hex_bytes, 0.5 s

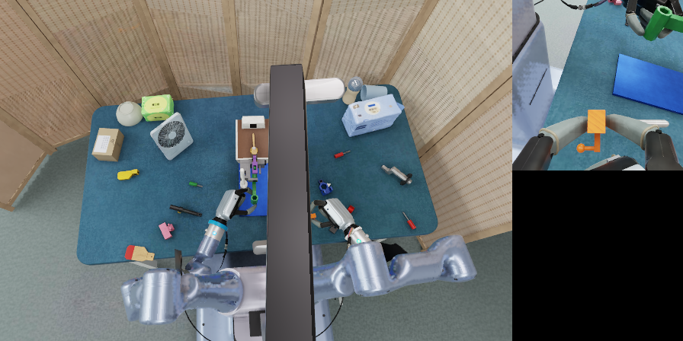R 182 1104 274, -81 58 -6, -22 -21 95, 13, tips 3 80 129, 5 118 136, -7 87 84, -25 86 81, -44 91 80. L -9 1122 333, 96 24 11, -5 -23 97, 24, tips -1 70 135, 1 119 143, 11 83 87, 29 84 82, 48 90 80. Camera 1253, 0 93 37, 100 1 0

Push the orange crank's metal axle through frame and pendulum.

9CE8B393D726C328F6FFF800800800800800800800800800800800800800800800800800800800800800FFF800800800800800800800800800800800800800800800
